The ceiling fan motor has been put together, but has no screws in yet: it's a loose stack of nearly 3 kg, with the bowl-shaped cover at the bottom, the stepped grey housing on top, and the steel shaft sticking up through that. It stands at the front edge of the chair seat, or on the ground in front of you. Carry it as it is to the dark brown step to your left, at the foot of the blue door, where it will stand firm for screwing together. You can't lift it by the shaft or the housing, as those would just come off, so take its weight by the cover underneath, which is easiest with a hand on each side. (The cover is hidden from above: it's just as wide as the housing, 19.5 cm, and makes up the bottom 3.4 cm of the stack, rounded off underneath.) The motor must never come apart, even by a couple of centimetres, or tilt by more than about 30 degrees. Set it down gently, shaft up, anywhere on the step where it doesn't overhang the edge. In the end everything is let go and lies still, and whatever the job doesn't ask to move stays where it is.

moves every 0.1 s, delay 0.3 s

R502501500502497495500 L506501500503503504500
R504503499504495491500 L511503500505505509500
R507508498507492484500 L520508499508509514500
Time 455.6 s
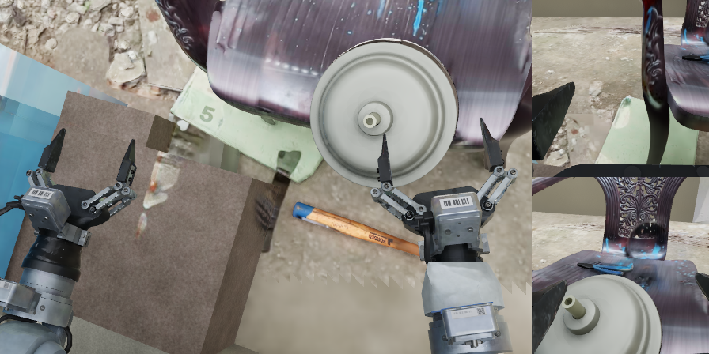C574 R500672285488524596599503511102e524648122 L396673288517526595598502481102e365649128

R508511497508489479500 L527508500511512518500e475498513
R511514497509486475500 L532512500513515522500e473500518
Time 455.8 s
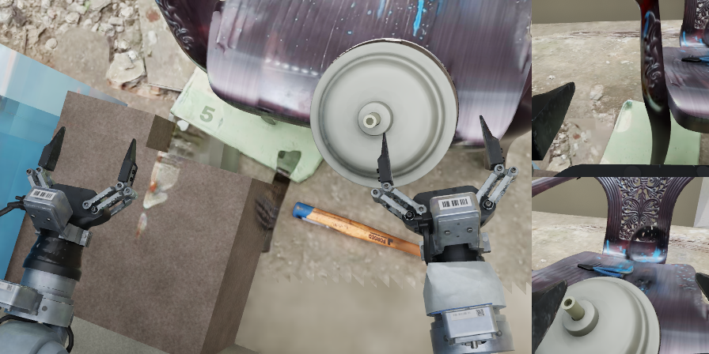C574 R501671286487522597599499514102e526647123 L398672288519524595598507479102e364649128

R513514497511485473500 L536512500515517524500
R514516497511485472500 L535514500515516525500
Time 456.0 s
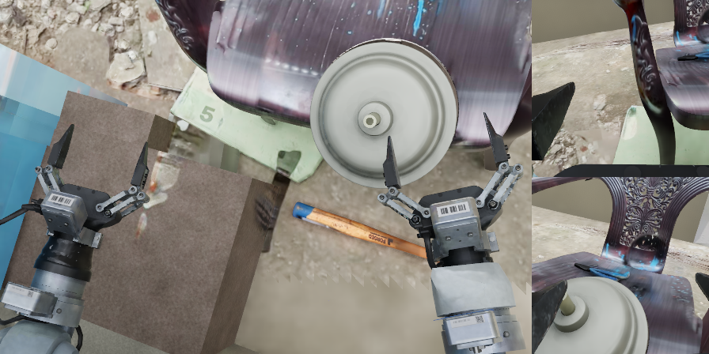C574 R502671285483518597597485520102e532645123 L402673288523519596594520474102e360648130

R513518497511486472500 L535514500515516525500
R513516499511486472500 L535513500515516524500
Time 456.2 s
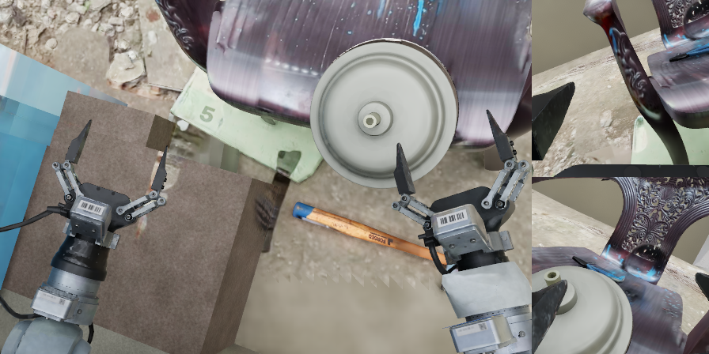C574 R504673285475513596589465528102e539642125 L409675287531513594586538467102e355648134

R514515500512486472500 L534512501515516525500
R513514501512485472500 L535512502515516525500
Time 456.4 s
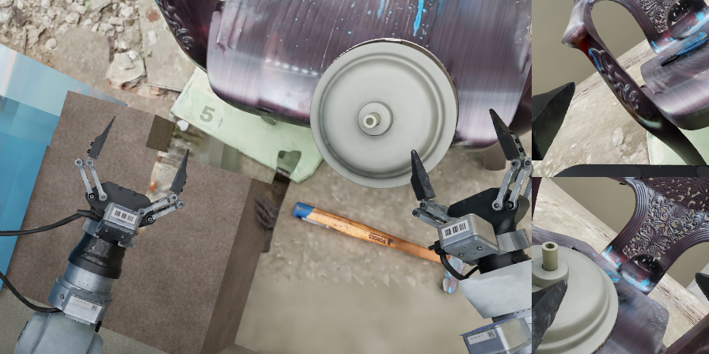C574 R505675285467511594577445533102e545639127 L416677287540509591573558463102e352649138

R512515502512486472500 L535511502516517525500
R511514503512486472500 L534511502516517525500
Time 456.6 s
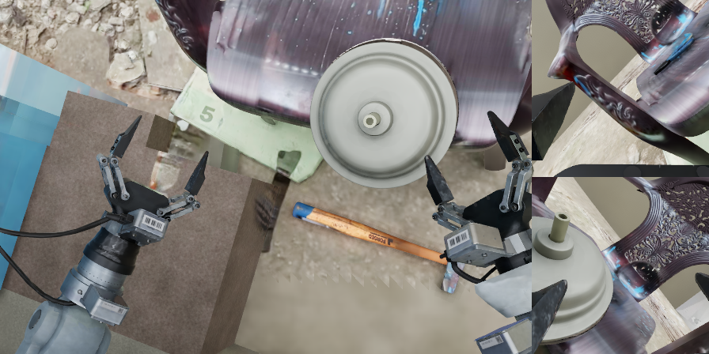C574 R507678284459511591559428535102e550638130 L423680287549507587556574463102e349651144

R510514504512486473500e524490524 L533511503516516525500
R507514505512485473500e526487527 L534510503516516524500
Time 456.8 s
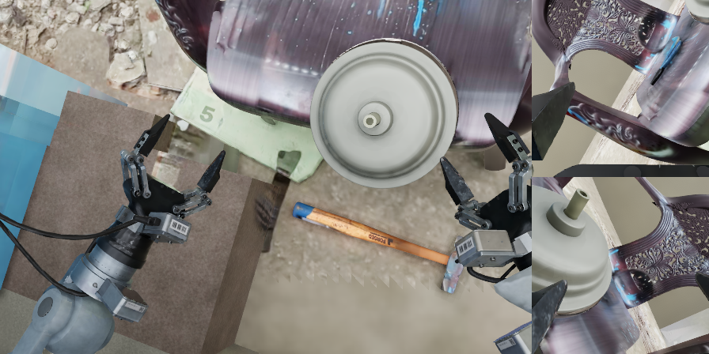C574 R508680284452512587539414534102e554636134 L431682287558507581537587467102e346652150

R502516504512484472500 L535511503516517525500
R497515506512485473500 L534512504516516525500
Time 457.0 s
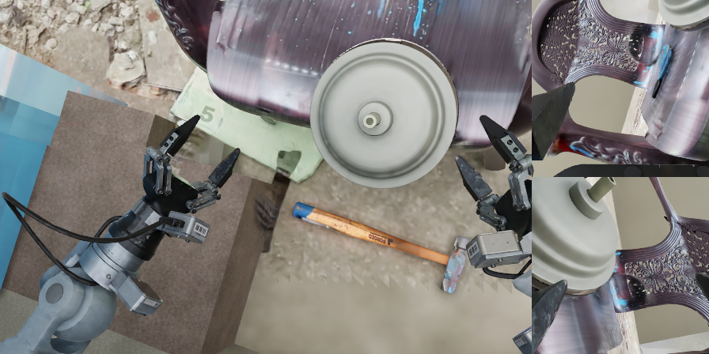C574 R510683284445515582517406528102e558635138 L437685287566509575516595475102e344653156

R495513507512485473500 L534511505516516525500
R494509507512486475500e520485526 L531511505514515523500
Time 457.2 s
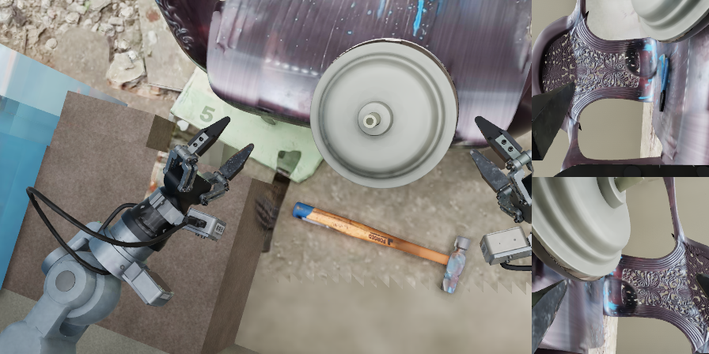C574 R511685285440520577494402520102e563633143 L444687287572513568496599485102e342654164

R493506507511488478500e518484524 L527509507513514520500
R492506504507490483500 L520507505510511515500
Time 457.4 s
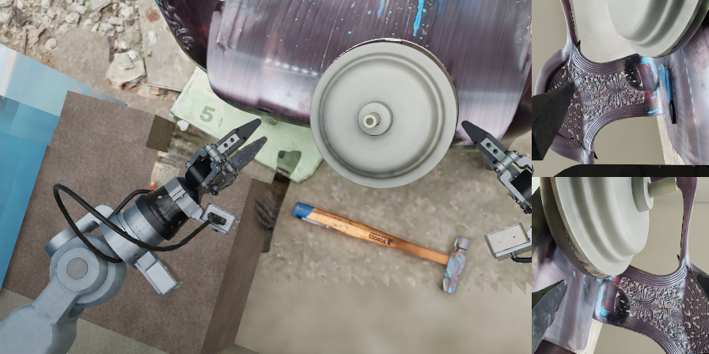C574 R509689286436526572472405510102e566631148 L451690288577519561477597499102e342655171

R492503503505492488500 L515506505508508512500
R496500502503496494500 L509504502504504506500
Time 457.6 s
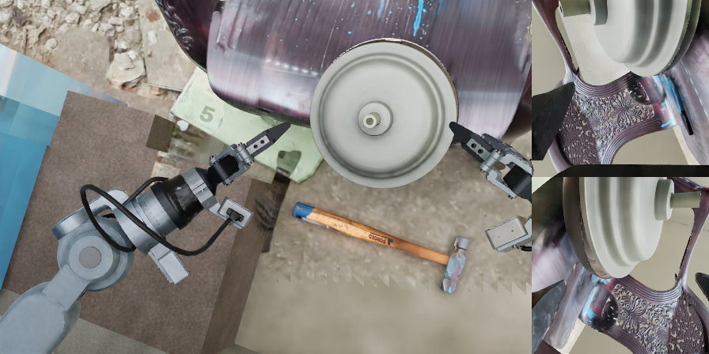C574 R508690287435532569455411499102e569629152 L457692289579526555462592512102e342656179

R499499501 L504501501
hold
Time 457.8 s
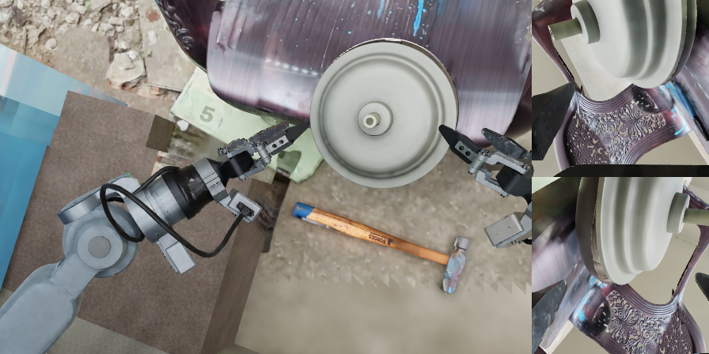C574 R507692288434536566445417491102e571627155 L460694290580530552454586521102e342656184

hold
hold
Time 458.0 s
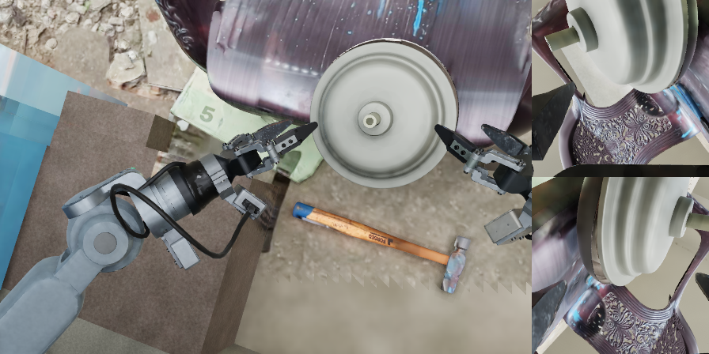C574 R506692288434537565443419489102e572627156 L462694290580532551452584524102e343656186

hold
R493506505498500500500 L506504505498500501500
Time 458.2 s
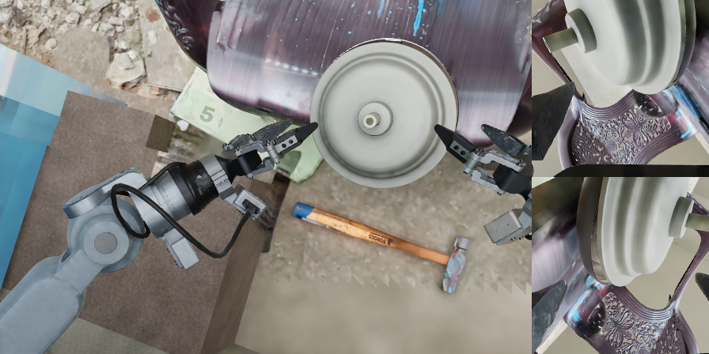C574 R506692288434537565443419489102e572627157 L462694290580532550452584524102e343656186

R487512509497500501500 L512509510496500501500
R484514511 L516510510
R486515510 L516513508
R487511509 L514512506
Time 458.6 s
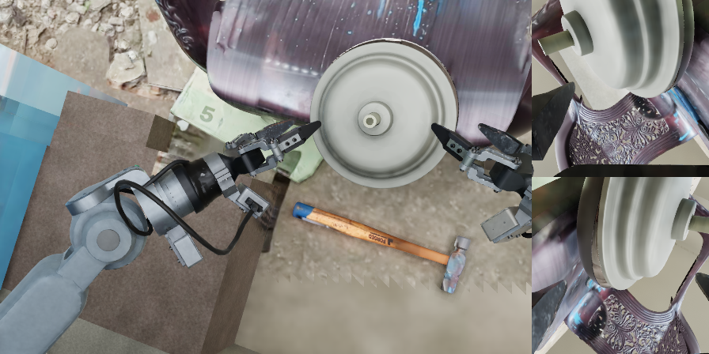C574 R504693289434538564443418490102e571629158 L463696291580533550451584522102e344657187

R488508508 L512508505
R491504506e499504507 L508504504500500501494
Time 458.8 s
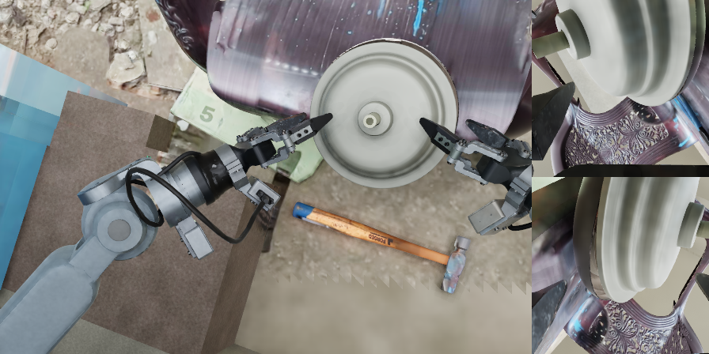C574 R501696291433538564444418490102e569633159 L467697293580534549451585521102e348659190

R494503503e501500506 L506502503500500501494
R498502501499500499463 L503500502500500500465
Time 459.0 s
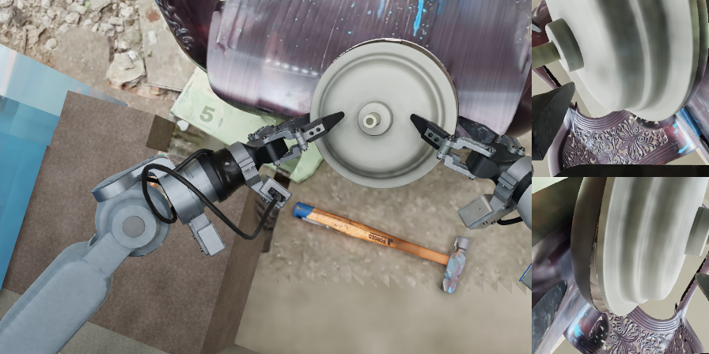C574 R499698293433538564444418491102e567636161 L470700294580534549451585521102e350660191

R500501501499500500463 L501501501500500500468
R499499501500500500472 L501499500500500500478
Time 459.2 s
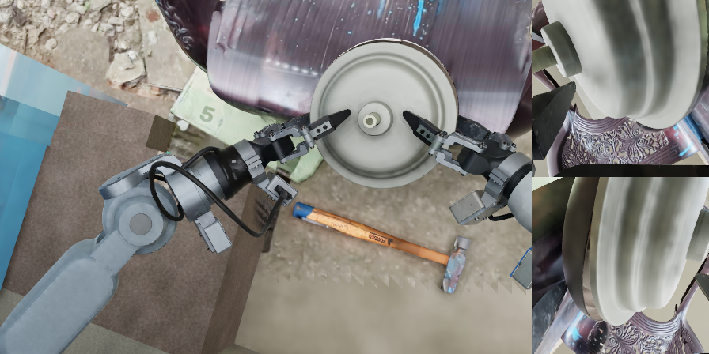C574 R497698294433538564444418491102e567637162 L471700295580535549451585521099e352661192

R498498500501500500477 L502499499501500500480
R498498500501500500477 L502499499501500500480
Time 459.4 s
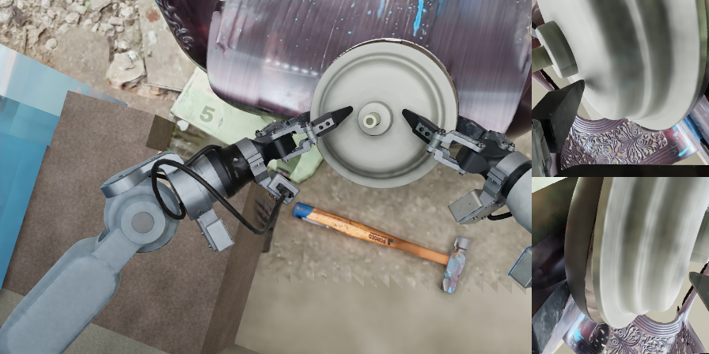C574 R497699294434539564443418492092e567636163 L471701295580535549450584520088e352661192

R498498500500500500477 L502499498500500500480
R497496501 L504496499
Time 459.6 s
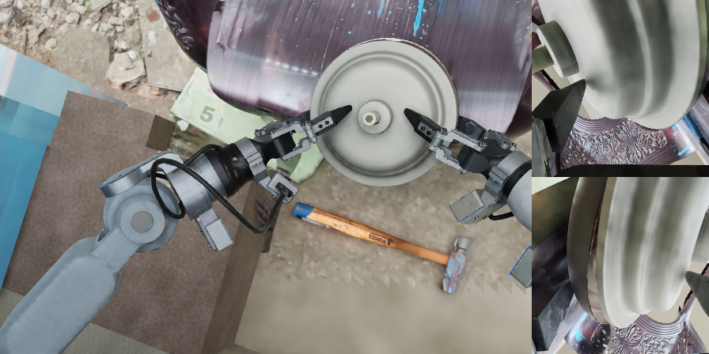C574 R497699294434539564443418492089e567636163 L471701296580535549450584520087e352661192

R496493501 L505493499
R496486500 L505486498
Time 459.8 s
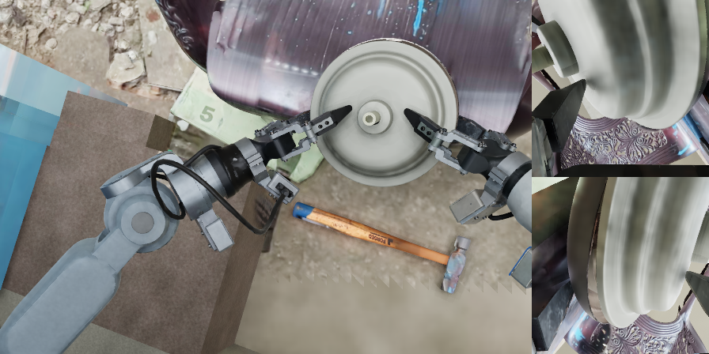C574 R497699294434539564443418492089e567636163 L471701296580535550450584520087e352661192

R496480500 L505479498
R495475502 L505474500
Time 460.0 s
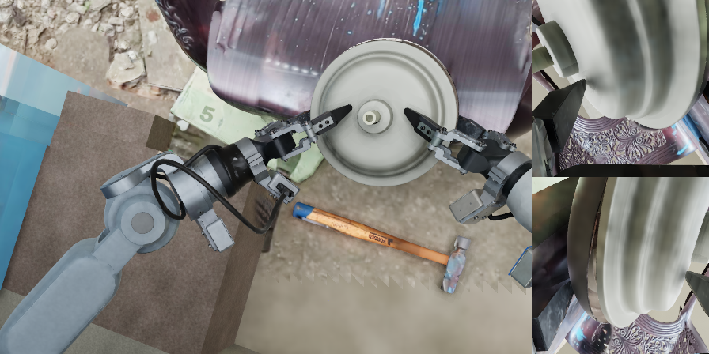C574 R497699294434540564443418493089e567636163 L471701296579536550450584520087e352661192

R495469505504499502490 L504469503503501497490
R495473506504499503490 L505473504503501497490
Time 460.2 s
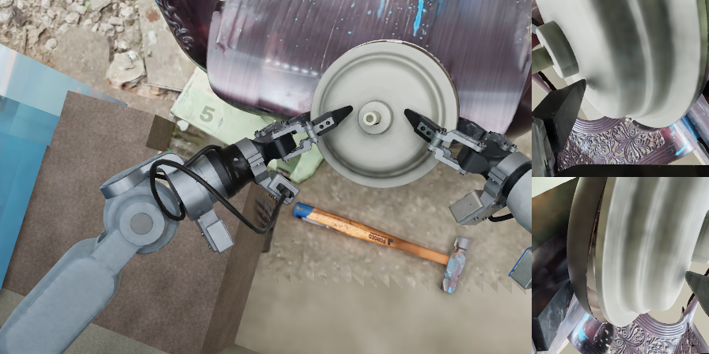C574 R497699293435542563442419494089e568635162 L471701295579538549448584519087e352661192

R495480506503500503490 L505480504502500497490
R495483506503500503490 L505483504502500497490
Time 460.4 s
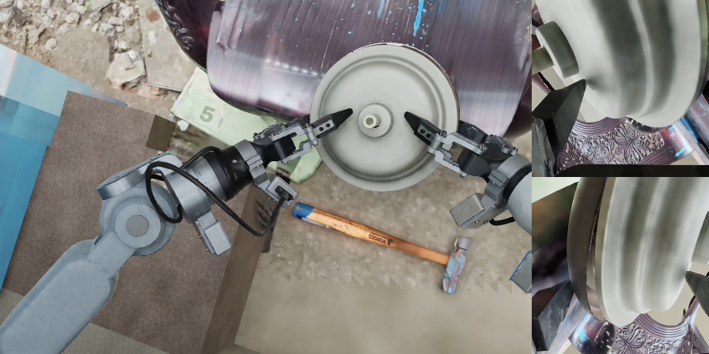C574 R497698293435543563441419495089e569634162 L471699294578538549448583518087e352661192

R495483506504500502490 L505483504502500497490
R495483506504500502490 L505483504502500497490
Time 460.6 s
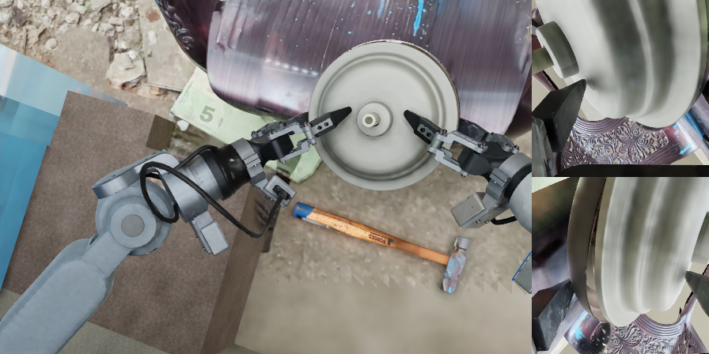C574 R497696293435543563441419494089e569633162 L471697294579538548448583519087e351661192

R495483506503500503490 L505483504502500497490
R495486505503500503490 L505486503502500497490
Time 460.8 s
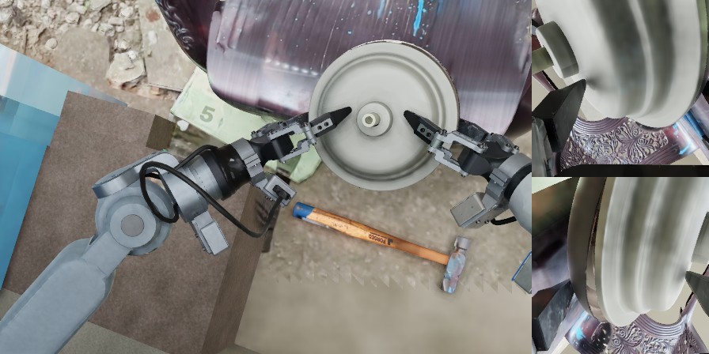C574 R497696293435543563441419494089e569633162 L471697294579538548448583519087e351661192

R495491503e503497503 L504490501
R495494501e503497503 L504493499
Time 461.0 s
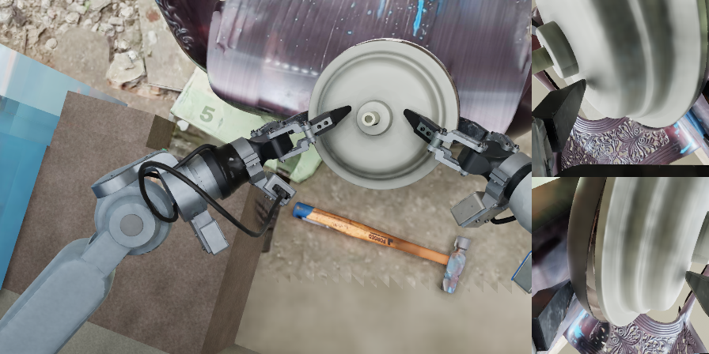C574 R497695293435542563442419494089e569633162 L471696295579538549448583519087e351661192

R495495499 L505494498
R496495499 L505494498
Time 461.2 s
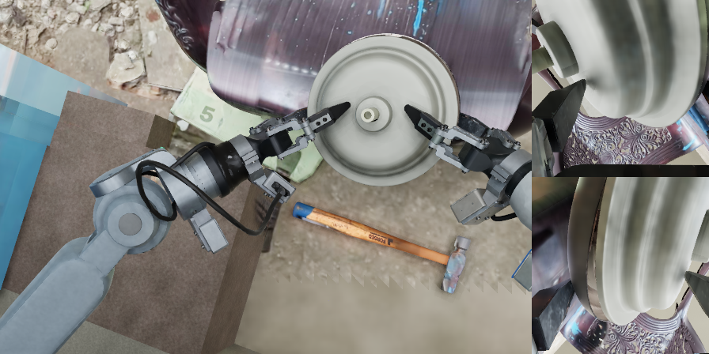C574 R498693294435541564442419493089e570633162 L471695296579537550448583520087e351660193

R495496499 L505494498
R495496499 L505495498
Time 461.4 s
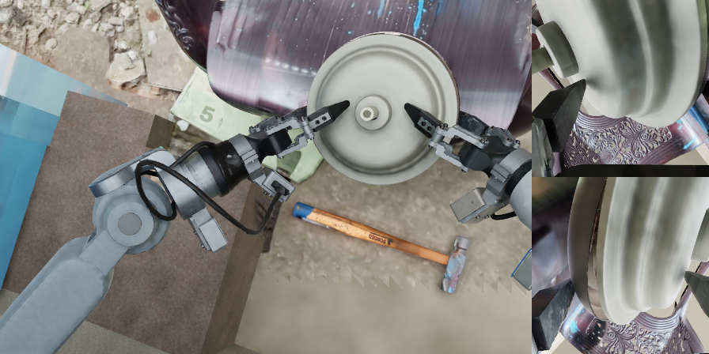C574 R498693294435540565442419493088e570632162 L471695296579537550449583520087e351660193

R496496499 L504495498
R496496499 L504495498
R495496499 L504495498
R495496499 L504495498
R495496499 L504495498
R496497499 L504495498
R496497499 L504495498
R494492497500498501490 L503491495
R493488494 L502487492
R490485488500498501490 L498484485499499499490
R486486482499498501490 L495484479
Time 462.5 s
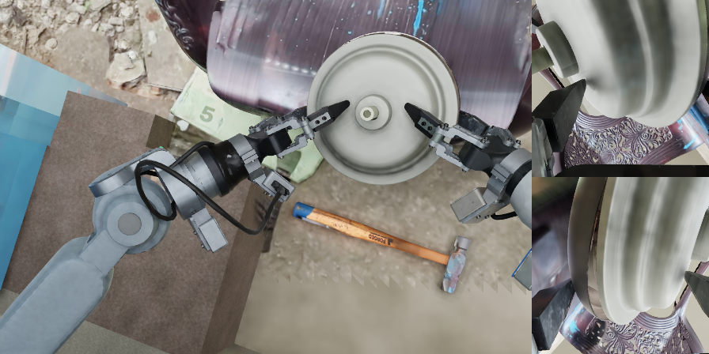C574 R498693294435540564442419492088e570632162 L471694296579536550449583520087e351660192

R480489474499496501490 L490487470499498499490
R477490469499496501490 L486489465499498499490
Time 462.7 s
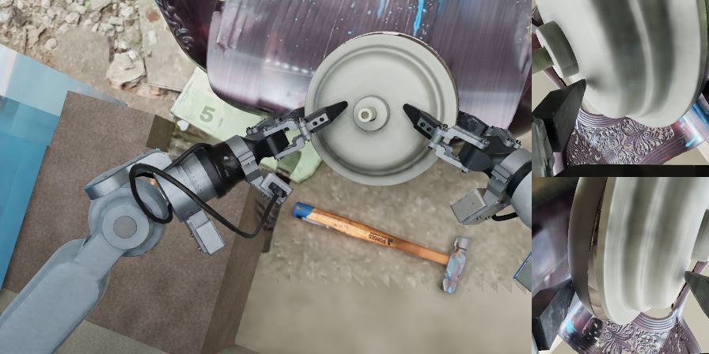C574 R497690293434540564442419492088e571630162 L470692295578536550449584520087e350660191

R471494461498495501490 L481492458499498499490
R467497457498495501490 L477495454498497499490
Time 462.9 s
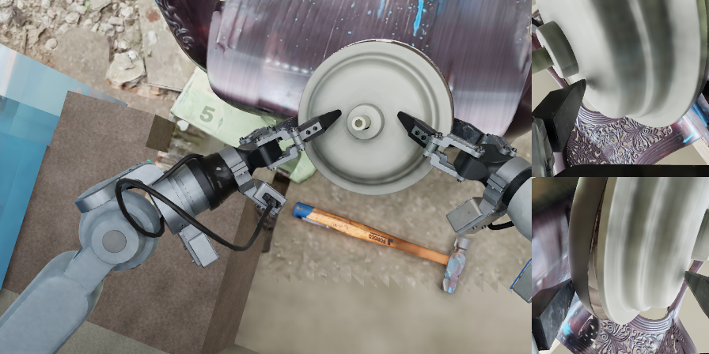C574 R495688290433540563443419492088e573627160 L468690291577537552448584518087e347659187

R464501457498495501490 L473498453498497499490
R461503459497495501490 L471500455498497499490
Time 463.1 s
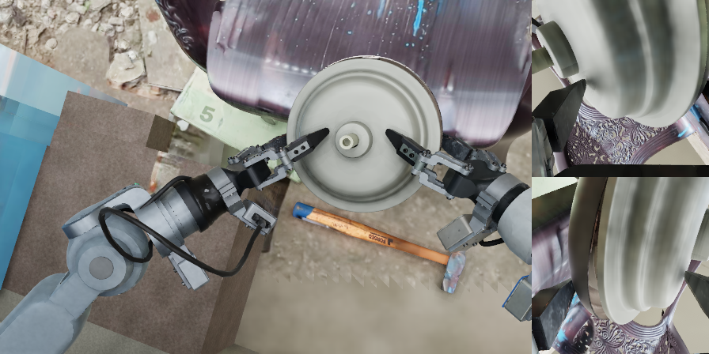C574 R491686284432541561443418491088e574624158 L464688284576537553448584516087e343656181

R457506464497495501490 L467503461499497499490
R454508468498495501490 L463506466499497500490
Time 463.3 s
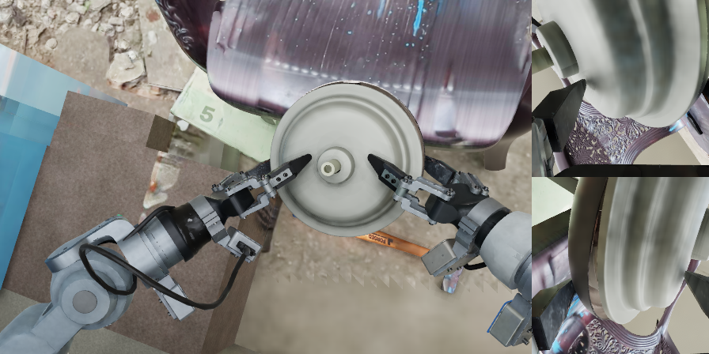C574 R485686277430541559443418490088e574622155 L458688276575538555448584514087e337651174

R451510473497495501490 L460508471499498500490
R449511478497494501490 L458508475498498500490
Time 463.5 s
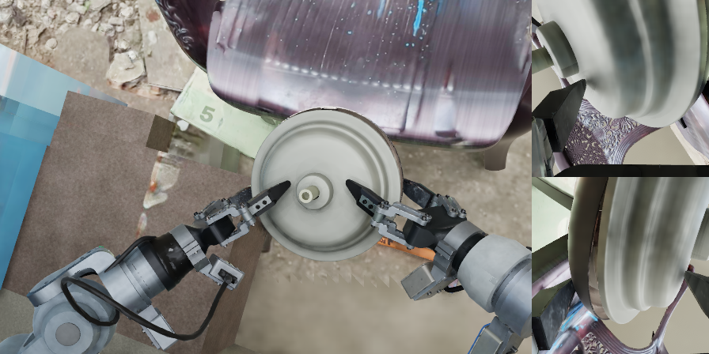C574 R478687270429542556444418489088e574622153 L451689268573538557447584511087e330644167

R448511482498494501490 L457509479499497500490
R448513484498495501490 L457510482499497500490
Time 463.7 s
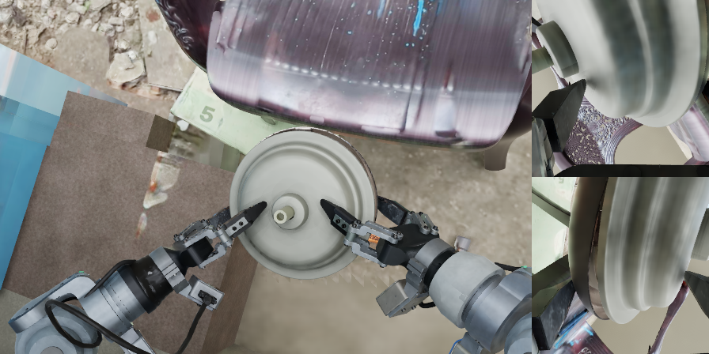C574 R469689265427542554444418489088e572625152 L443691262571539558447584508087e324636162

R447515486497495501490 L456512484499497500490
R446516487497495501490 L455513486499498500490
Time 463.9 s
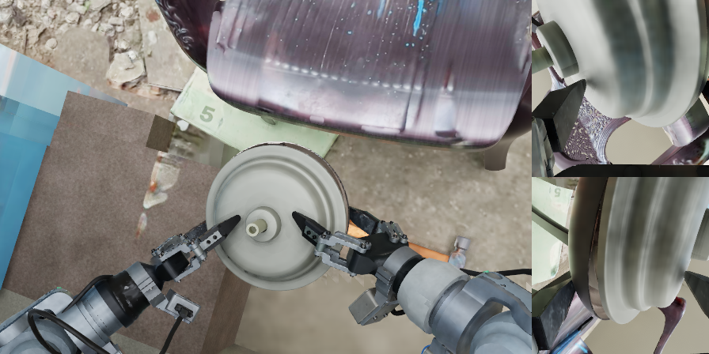C574 R460691262425543551444418488088e568631153 L433693258570540560447584506087e319627159

R446516489497495501490 L455513488499498500490
R446517490497495501490 L455513489499498501490
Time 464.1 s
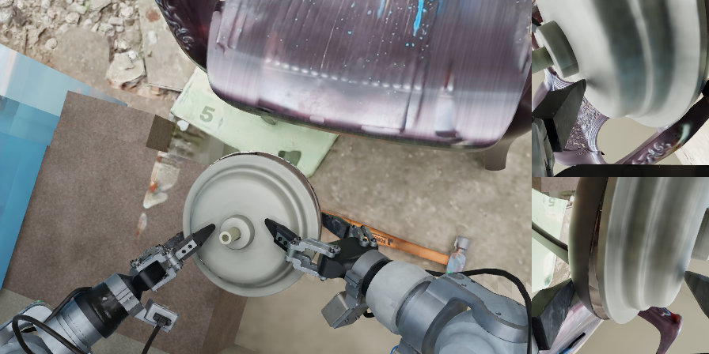C574 R450694260424543548445418487088e563638154 L424696255567540562447585503086e315619158

R446518491497495501490 L455514491499498501490
R446519492497495501490 L454515492499498501490
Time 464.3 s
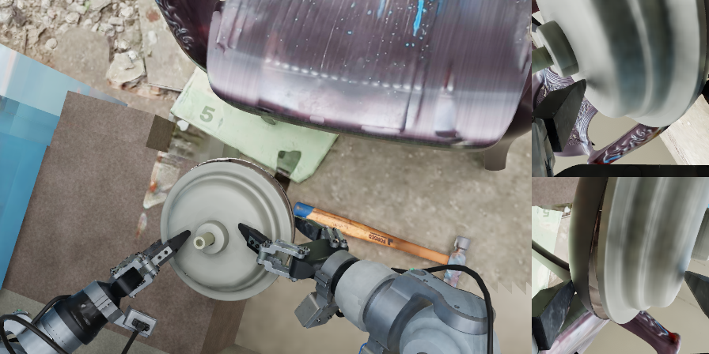C574 R440697259422544545445418486088e557645156 L414698253566541564447585501086e312612158

R447522492497495501490 L455518493499498501490
R448524493497495501490 L456520493499498501490
